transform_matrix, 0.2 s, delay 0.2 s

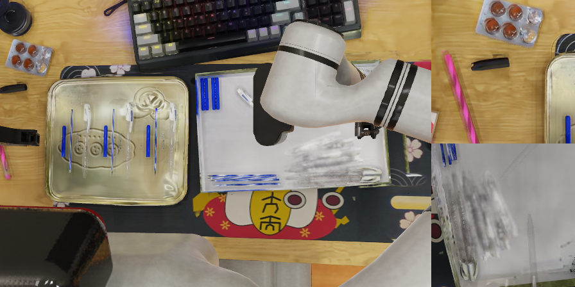R 250 -324 96, 0 -33 -94, 100 -2 0, 28. L 216 232 70, 0 0 -100, -1 -100 0, 16. Camera 145 -202 862, 8 15 -99, 0 -99 -15
right matrix: 0.016 1.000 -0.001 0.250 0.944 -0.015 -0.330 -0.324 -0.330 0.004 -0.944 0.096; gripper: 0.028
left matrix: 1.000 -0.011 0.001 0.216 -0.011 -1.000 0.000 0.232 0.001 0.000 -1.000 0.070; gripper: 0.016

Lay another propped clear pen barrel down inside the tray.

right matrix: -0.002 1.000 0.003 0.247 0.947 0.003 -0.321 -0.317 -0.321 0.003 -0.947 0.059
left matrix: 1.000 -0.011 0.001 0.215 -0.011 -1.000 0.000 0.232 0.001 0.000 -1.000 0.070; gripper: 0.015
